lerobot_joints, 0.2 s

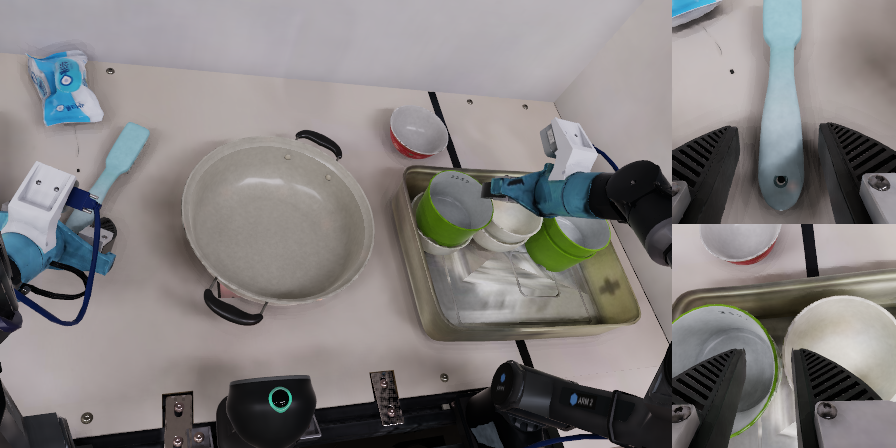R joints -25 68 -43 26 40 -33, 298 -343 140, 57 5 -82, -7 -99 -11, 31. L joints 17 96 -18 56 -42 -17, 327 251 23, 71 -35 -61, -45 -89 -1, 53. Camera -107 193 734, 48 -35 -80, -18 -94 30
{"right_j1.pos": -25.1, "right_j2.pos": 68.2, "right_j3.pos": -42.6, "right_j4.pos": 26.0, "right_j5.pos": 40.3, "right_j6.pos": -33.4, "right_grip.pos": 32, "left_j1.pos": 16.6, "left_j2.pos": 96.2, "left_j3.pos": -18.4, "left_j4.pos": 55.9, "left_j5.pos": -41.5, "left_j6.pos": -17.2, "left_grip.pos": 57}

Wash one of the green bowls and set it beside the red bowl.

{"right_j1.pos": -27.2, "right_j2.pos": 71.0, "right_j3.pos": -40.5, "right_j4.pos": 33.7, "right_j5.pos": 38.0, "right_j6.pos": -45.0, "right_grip.pos": 32, "left_j1.pos": 16.8, "left_j2.pos": 97.1, "left_j3.pos": -17.7, "left_j4.pos": 55.5, "left_j5.pos": -42.2, "left_j6.pos": -15.7, "left_grip.pos": 55}
